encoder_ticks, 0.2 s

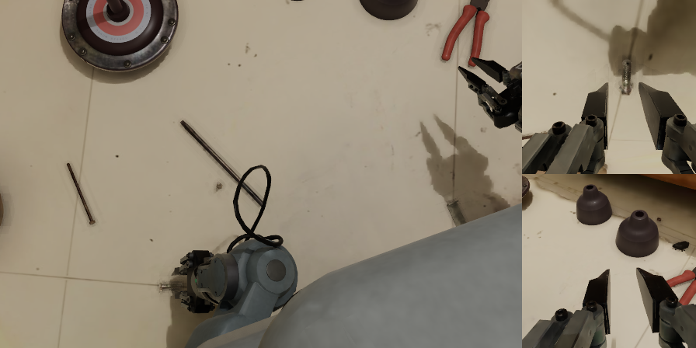R joints -52 8 -57 107 59 34 25, 312 -343 193, 79 21 -57, 26 -97 0, 24. L joints 82 -77 10 -95 115 31 84, 173 181 30, 15 44 -89, -95 31 -1, 25. Camera 108 58 1191, 16 -6 -99, -35 -94 0
1458,2137,1401,3265,2715,2431,2333,24,2979,1177,2164,971,3356,2398,3006,25

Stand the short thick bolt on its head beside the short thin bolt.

1458,2137,1401,3265,2715,2431,2333,24,2998,1149,2126,983,3370,2384,2985,24
